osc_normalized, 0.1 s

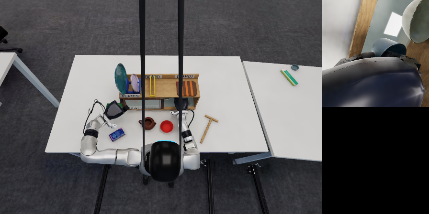R 414 -110 63, 53 -2 -85, 79 38 48, 2, tips -18 76 115, -17 94 116, -53 46 56. L 274 244 180, 46 -8 -89, 40 -87 28, 37, tips 9 61 124, 14 113 123, 51 52 62. Camera -139 14 1049, 46 0 -89, 4 -100 2

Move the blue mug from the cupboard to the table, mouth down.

[0.001, -0.001, -0.002, 0.000, 0.000, 0.000, 1.00, 0.000, 0.000, 0.000, 0.000, 0.000, 0.000, 0.000, 0.000, 0.000, 0.000, 0.000, 0.000, 0.000, 0.000, 0.000, 0.07, 0.000, 0.000, 0.000, 0.000, 0.000, 0.000, 0.000, 0.000, 0.000]
